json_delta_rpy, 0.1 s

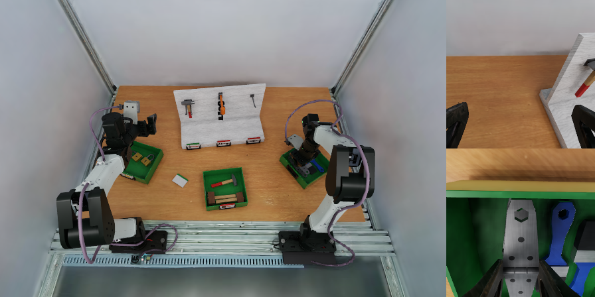R 309 -319 43, 2 0 -100, 55 -84 2, 30. L 415 306 213, 92 -17 -35, -15 -99 9, 92. Camera -156 5 951, 50 0 -86, 0 -100 1

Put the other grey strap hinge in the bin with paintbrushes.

{"right": {"position": {"x": -0.7, "y": 0.0, "z": 0.6}, "rotation": {"roll": -0.1, "pitch": 0.2, "yaw": 0.0}, "grip": 0.00}}
